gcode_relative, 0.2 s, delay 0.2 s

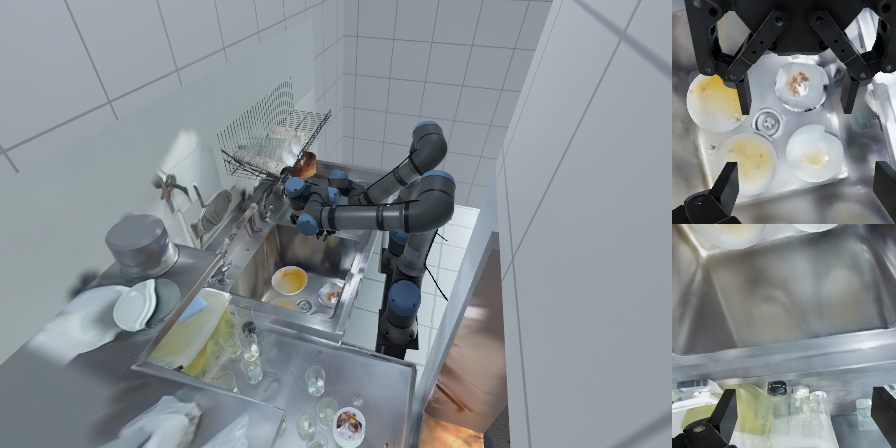R 388 -117 541, 27 66 -70, -93 38 0, 88. L 402 -74 607, -9 -25 -96, -93 38 -1, 87. Camera 145 985 1604, 10 -75 -66, -99 -13 0

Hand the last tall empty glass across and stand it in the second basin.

T1 G91 G1 X0.0 Y0.2 Z0.5 A0.0 B0.0 C0.0 S87.4
T2 G91 G1 X8.8 Y8.6 Z-2.7 A0.7 B0.0 C2.7 S87.6
